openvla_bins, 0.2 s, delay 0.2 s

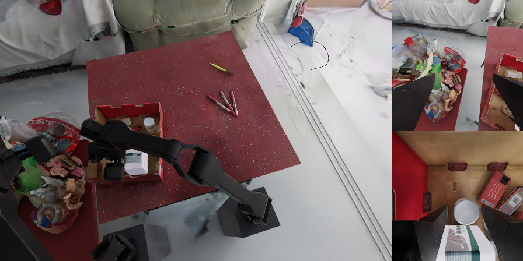R -295 108 778, -33 43 84, -7 -90 43, 49. L -468 56 549, -43 -28 86, 86 -42 29, 86. Camera 802, -1 -44 -90

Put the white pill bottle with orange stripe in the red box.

129 120 111 130 124 131 158 128 128 128 128 128 128 255
